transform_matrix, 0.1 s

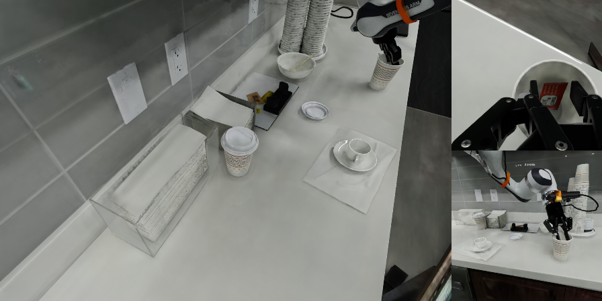R 549 -426 109, -38 -47 -80, -77 64 -1, 39. Camera 271 601 576, 51 -43 -74, -64 -77 1
matrix: -0.508 -0.772 -0.382 0.549 -0.611 0.636 -0.471 -0.426 0.606 -0.006 -0.795 0.109; gripper: 0.039

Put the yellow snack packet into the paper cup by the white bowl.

matrix: -0.506 -0.773 -0.382 0.550 -0.609 0.634 -0.476 -0.425 0.610 -0.008 -0.792 0.110
